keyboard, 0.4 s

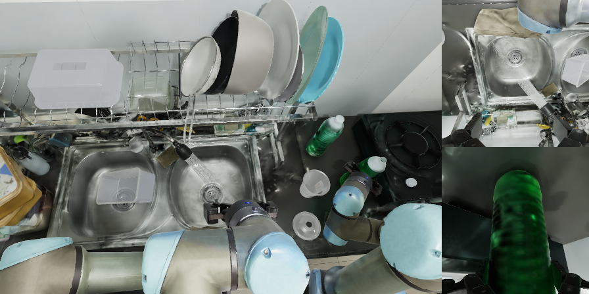R 579 890 351, 61 58 54, -66 0 75, 75. L 58 601 155, -7 87 48, -100 -5 -6, 87. Camera 1030, 4 89 45, 100 -4 0

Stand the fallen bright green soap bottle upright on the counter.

R> r1 w1 z13 L> d7 f6 w2 e2
